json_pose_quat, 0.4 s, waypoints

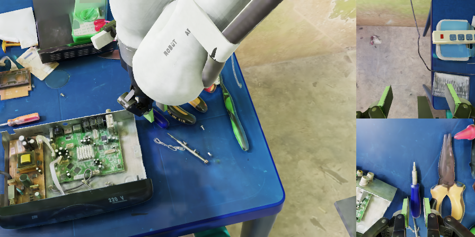R 340 -125 29, 0 0 -100, 45 -89 0, 27. L 350 530 400, 47 -2 -88, 0 -100 3, 87. Camera -109 -53 709, 52 -14 -85, -27 -96 -1
{"right": {"position": [0.340, -0.125, 0.029], "rotation": [0.000, -0.972, -0.233, -0.002], "gripper": 0.027}, "left": {"position": [0.350, 0.530, 0.400], "rotation": [0.012, 0.970, 0.004, 0.243], "gripper": 0.087}}

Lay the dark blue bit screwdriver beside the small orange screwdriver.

{"right": {"position": [0.342, -0.122, 0.019], "rotation": [0.002, -0.973, -0.230, -0.002], "gripper": 0.028}}
